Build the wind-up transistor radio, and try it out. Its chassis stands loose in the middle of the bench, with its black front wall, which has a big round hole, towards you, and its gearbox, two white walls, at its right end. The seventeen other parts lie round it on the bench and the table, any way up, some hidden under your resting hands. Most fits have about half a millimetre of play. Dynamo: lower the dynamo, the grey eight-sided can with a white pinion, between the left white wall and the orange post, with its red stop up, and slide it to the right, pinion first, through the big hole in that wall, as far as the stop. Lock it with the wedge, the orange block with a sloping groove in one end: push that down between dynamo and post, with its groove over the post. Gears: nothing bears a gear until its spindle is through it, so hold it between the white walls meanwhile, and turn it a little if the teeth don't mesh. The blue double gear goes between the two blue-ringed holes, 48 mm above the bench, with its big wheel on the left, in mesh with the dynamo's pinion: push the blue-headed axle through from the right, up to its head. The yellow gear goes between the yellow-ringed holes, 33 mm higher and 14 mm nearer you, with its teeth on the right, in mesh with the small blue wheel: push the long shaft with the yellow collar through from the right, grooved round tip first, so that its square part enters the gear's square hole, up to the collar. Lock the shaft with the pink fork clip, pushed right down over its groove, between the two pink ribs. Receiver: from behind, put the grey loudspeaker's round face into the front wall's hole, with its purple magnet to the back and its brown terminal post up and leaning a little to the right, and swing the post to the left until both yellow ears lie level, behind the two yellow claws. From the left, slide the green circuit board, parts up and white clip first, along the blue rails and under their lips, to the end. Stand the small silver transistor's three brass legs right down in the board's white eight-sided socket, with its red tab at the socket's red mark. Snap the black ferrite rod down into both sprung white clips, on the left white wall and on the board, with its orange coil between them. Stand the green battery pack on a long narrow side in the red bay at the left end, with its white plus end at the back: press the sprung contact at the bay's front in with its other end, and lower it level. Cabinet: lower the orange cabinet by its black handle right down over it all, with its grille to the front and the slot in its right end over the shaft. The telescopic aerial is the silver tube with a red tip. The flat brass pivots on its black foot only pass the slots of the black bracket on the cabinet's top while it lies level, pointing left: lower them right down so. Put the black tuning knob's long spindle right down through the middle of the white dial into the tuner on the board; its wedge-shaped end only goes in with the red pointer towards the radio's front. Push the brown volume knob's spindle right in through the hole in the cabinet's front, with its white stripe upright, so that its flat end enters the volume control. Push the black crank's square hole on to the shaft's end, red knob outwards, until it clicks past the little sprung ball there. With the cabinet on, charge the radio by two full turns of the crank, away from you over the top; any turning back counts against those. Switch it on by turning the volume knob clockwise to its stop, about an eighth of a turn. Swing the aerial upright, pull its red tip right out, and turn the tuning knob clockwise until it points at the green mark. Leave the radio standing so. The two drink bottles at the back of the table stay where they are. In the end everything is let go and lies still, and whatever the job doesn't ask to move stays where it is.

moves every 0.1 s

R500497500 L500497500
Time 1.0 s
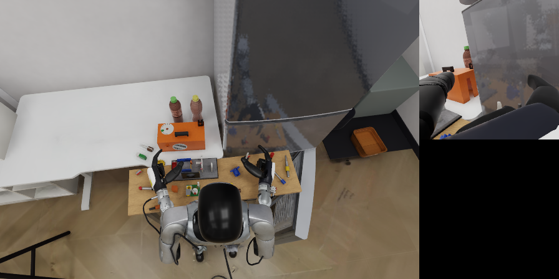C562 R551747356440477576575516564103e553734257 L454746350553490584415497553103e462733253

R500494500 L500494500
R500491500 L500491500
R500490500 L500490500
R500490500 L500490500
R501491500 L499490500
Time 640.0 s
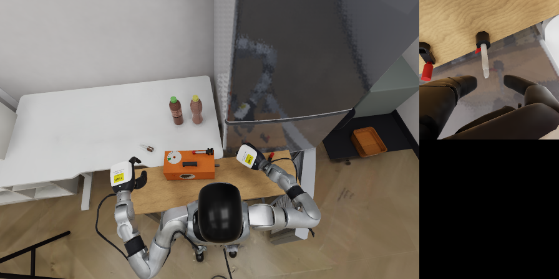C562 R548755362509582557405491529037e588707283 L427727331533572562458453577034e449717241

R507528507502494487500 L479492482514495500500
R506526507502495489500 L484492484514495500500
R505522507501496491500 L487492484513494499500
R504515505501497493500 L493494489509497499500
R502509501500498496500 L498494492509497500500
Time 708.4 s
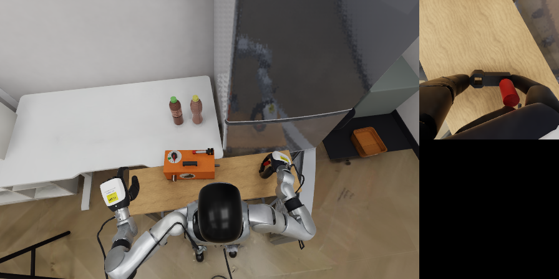C562 R566763345451587506531511595058e584715271 L419725324519550585450431552036e437684242

R467487492508496523490
R466488493507496524490
R465490493507496524490
R465492495506497525490
R464493497506497525490
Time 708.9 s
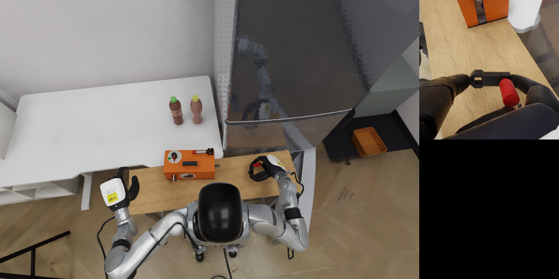C562 R553759342425565511522510597058e579720263 L419725324519550585450431552036e437684242

R463494499505496525490
R462494500505496525490
R460495503505495526490
R459495504505496526490
R458495507505495526490
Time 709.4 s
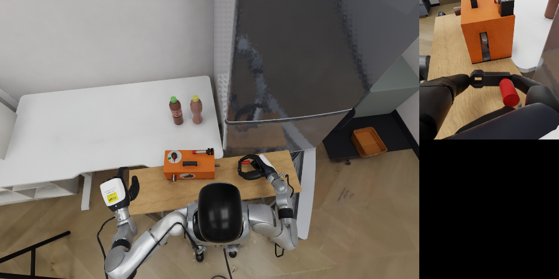C562 R539758345408536512515507599058e572728265 L419725324519550585450431552036e437684242

R457495507505495527490
R459496508504495525490
R463497506503496522490
R470497504502496518490
R474497501502497516490
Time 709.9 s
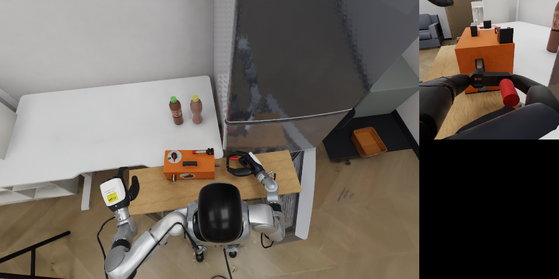C562 R526758350401509509509505599058e565734273 L419725324519550585450431552036e437684242

R477497500502497514490
R478496499502498512490
R483495498501498509490
R489497497500499506490
R495499498500499503490
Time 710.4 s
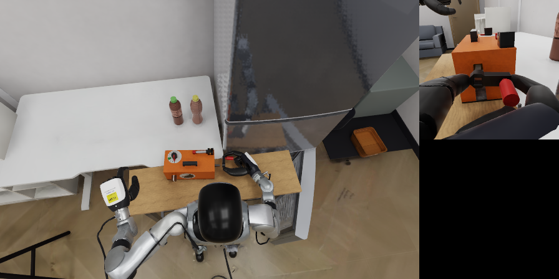C562 R522759351400501508508505600058e561736276 L419725324519550585450431552036e437684242

R497500499500500502490
R497501499500500501490
R498501500499500500490
R497499499
R496497499
